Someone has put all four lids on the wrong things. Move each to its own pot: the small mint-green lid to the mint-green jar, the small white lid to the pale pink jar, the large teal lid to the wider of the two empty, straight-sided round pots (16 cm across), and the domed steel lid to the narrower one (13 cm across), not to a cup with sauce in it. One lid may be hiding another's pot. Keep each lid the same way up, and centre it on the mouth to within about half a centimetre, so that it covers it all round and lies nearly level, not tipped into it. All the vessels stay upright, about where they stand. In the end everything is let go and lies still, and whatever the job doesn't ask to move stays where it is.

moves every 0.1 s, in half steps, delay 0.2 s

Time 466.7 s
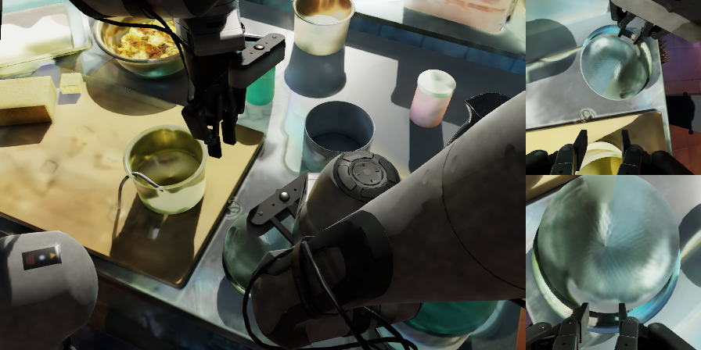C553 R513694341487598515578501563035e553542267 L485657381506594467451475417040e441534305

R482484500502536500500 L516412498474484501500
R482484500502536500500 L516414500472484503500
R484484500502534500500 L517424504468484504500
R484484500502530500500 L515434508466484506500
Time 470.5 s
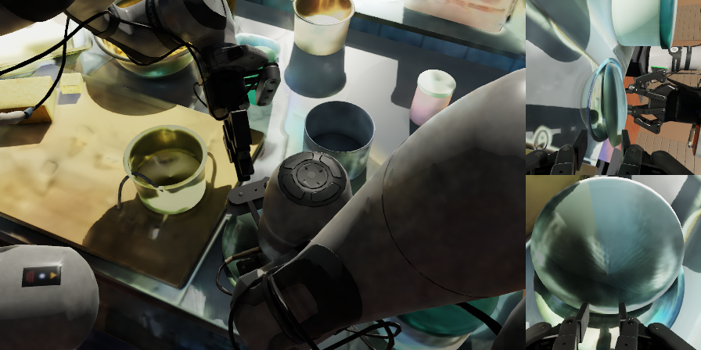C553 R506694344493598519594500534035e545544267 L494680383524540411515408463040e428577367

L500494500
L500494500
L502496498
L502496496
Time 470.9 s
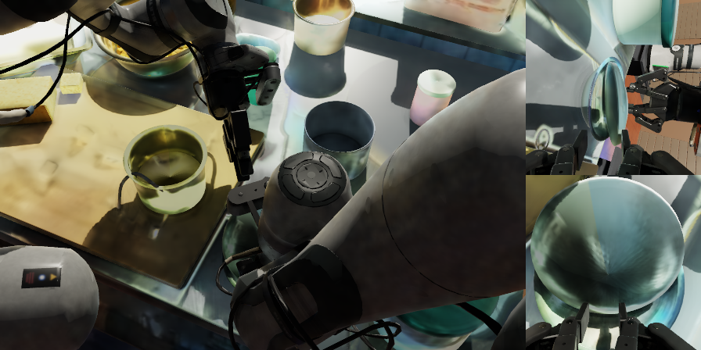C553 R506694344493598519594500534035e545544267 L493680383523541412515409462040e428576367

L503496496
L503498496
L502498498
hold
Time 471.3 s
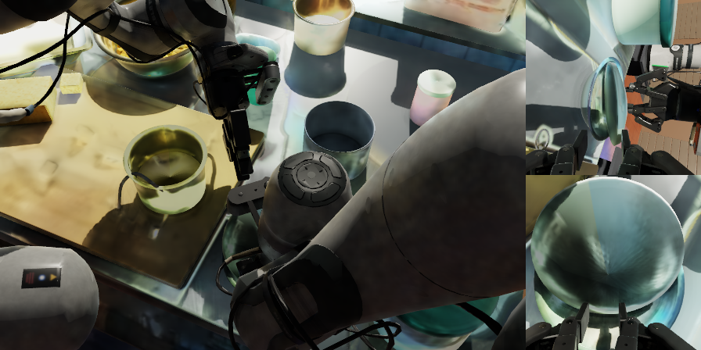C553 R506694344493598519594500534035e545544267 L493680383523541412515409462040e428576367

hold
hold
hold
hold
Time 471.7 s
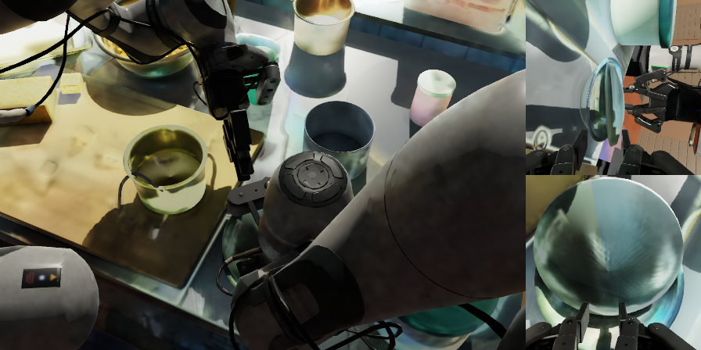C553 R506694344493598519594500535035e546543267 L494680383524540412514409462040e428575367

hold
L505498489506500501500
L510496479512498503500
L516496464523496505500
L521494453529496509500
L518496446529496509500
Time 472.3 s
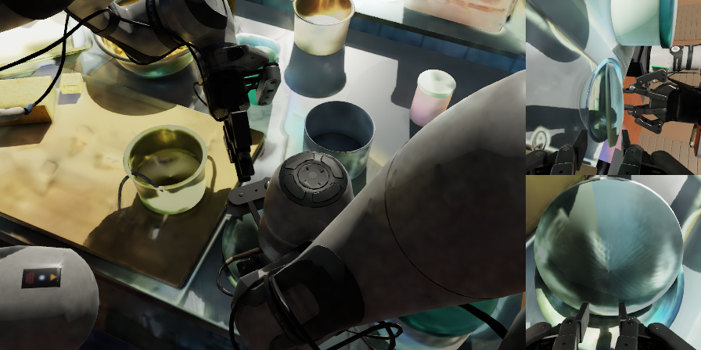C553 R506694344493598519594500535035e546543267 L494680382524542413515409461040e429573366

L513500444525498507500
L508506453517498504500
L507514461510498503500
L509518471506498501500
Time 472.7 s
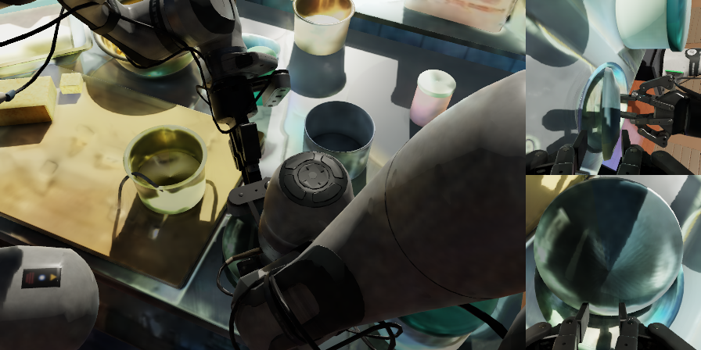C553 R506694344493598519594500535035e546543267 L497679375524552418519415451040e430563359

L511520476
L512514486
L513508492
L512504501
